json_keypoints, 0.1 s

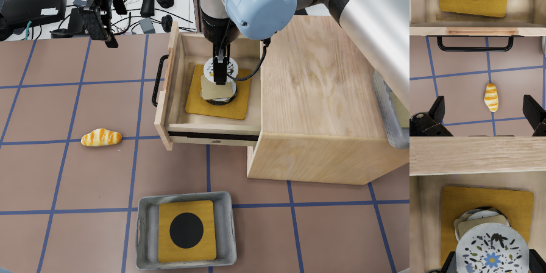R 579 -48 310, 0 0 -100, -100 9 0, 81. L 598 161 424, 0 0 -100, -100 10 0, 88. Camera 175 -26 807, 42 4 -91, -2 -100 -5
{"right": {"points": [579.5, -48.1, 430.3, 629.7, -52.6, 310.2, 529.1, -43.4, 310.3]}, "left": {"points": [597.5, 161.1, 543.9, 544.1, 166.3, 423.7, 651.7, 155.5, 424.1]}}

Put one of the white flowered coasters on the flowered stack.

{"right": {"points": [578.1, -54.0, 485.9, 625.9, -58.2, 366.0, 530.6, -49.5, 365.9]}, "left": {"points": [597.5, 161.1, 544.0, 543.9, 166.3, 423.7, 652.0, 155.5, 424.2]}}
